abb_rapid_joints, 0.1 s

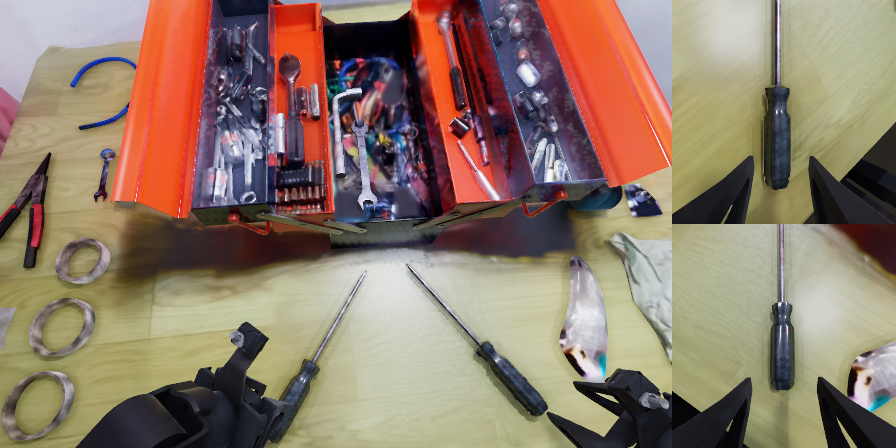R joints 0 59 46 -133 -39 -21 53, 245 -197 104, 40 32 -86, 63 -78 0, 51. L joints 4 -52 -40 125 64 18 -61, 245 177 81, 12 -47 -88, -47 -80 37, 42. Camera 289 93 556, 40 0 -92, 1 -100 0
T_ROB_R: MoveAbsJ [-0.1,59.3,46.1,-133.3,-39.2,-21.1,52.8], vmax, fine, tool0;
T_ROB_R: g_MoveTo 51.2;
T_ROB_L: MoveAbsJ [3.8,-52.4,-39.9,124.7,63.6,17.6,-60.9], vmax, fine, tool0;
T_ROB_L: g_MoveTo 41.7;

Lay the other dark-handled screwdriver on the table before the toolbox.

T_ROB_R: g_MoveTo 52.1;
T_ROB_L: MoveAbsJ [2.0,-57.5,-36.1,128.3,66.8,17.4,-59.1], vmax, fine, tool0;
T_ROB_L: g_MoveTo 43.0;
